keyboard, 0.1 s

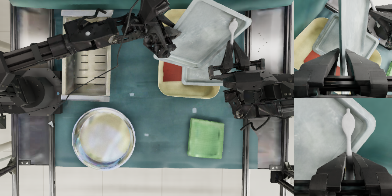R 249 587 151, -11 2 99, 98 -18 12, 7. L 81 569 183, 82 54 17, 39 -31 -87, 6. Camera 859, -1 100 -2, 100 1 0

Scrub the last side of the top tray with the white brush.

R> a17 r12 w6 i1 q4 l5 x7 L> x6
